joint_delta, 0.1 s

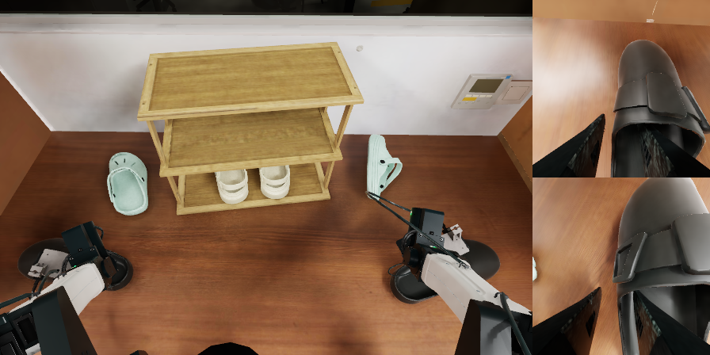R joints -13 84 37 -13 22 51, 296 -376 52, 37 -46 -81, -90 -40 -18, 42. L joints 30 85 31 -3 -36 -45, 218 484 56, 11 73 -68, 99 -9 7, 41. Camera -11 9 786, 59 1 -80, 2 -100 0

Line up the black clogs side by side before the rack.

R501502490505497495501 L499503493497504503501
